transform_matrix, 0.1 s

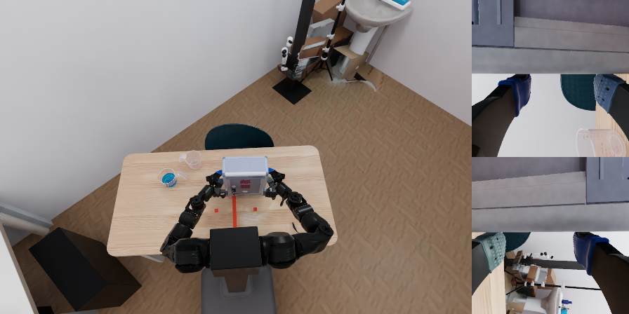R 379 -178 198, 86 47 -20, 22 0 98, 64. L 386 56 194, 81 -55 -20, -22 2 -97, 60. Camera -115 -17 1320, 47 0 -88, -5 -100 -2
right matrix: -0.458 0.222 0.861 0.379 0.883 0.002 0.469 -0.178 0.102 0.975 -0.197 0.198; gripper: 0.064
left matrix: -0.544 -0.225 0.808 0.386 -0.832 0.020 -0.554 0.056 0.108 -0.974 -0.198 0.194; gripper: 0.060

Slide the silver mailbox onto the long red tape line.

right matrix: -0.502 0.213 0.838 0.387 0.858 -0.004 0.514 -0.143 0.113 0.977 -0.181 0.199; gripper: 0.063
left matrix: -0.576 -0.216 0.788 0.392 -0.810 0.018 -0.587 0.065 0.112 -0.976 -0.185 0.197
